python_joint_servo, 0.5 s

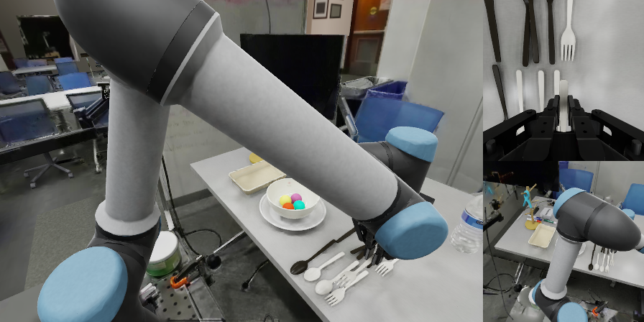R joints -210 -70 110 -129 -91 -30, 533 -157 98, -3 0 -100, -1 -100 0, 10. Camera 94 -324 575, 45 75 -49, 84 -54 -5
arm.servo_j([-3.666, -1.220, 1.919, -2.244, -1.584, -0.518])
arm.gripper.move(0.010)

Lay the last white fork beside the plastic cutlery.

arm.servo_j([-3.694, -1.084, 1.958, -2.417, -1.585, -0.546])
arm.gripper.move(0.003)
